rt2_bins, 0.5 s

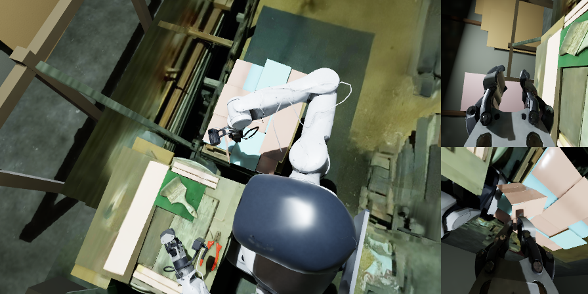R 271 -318 221, -2 10 -99, 56 -83 -9, 8. L 387 161 240, 73 -69 0, -12 -13 -98, 29. Camera 214 18 1296, 9 -25 -96, -93 -36 0

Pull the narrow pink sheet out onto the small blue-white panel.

0 142 84 132 127 111 78 255 128 128 128 128 128 128 191
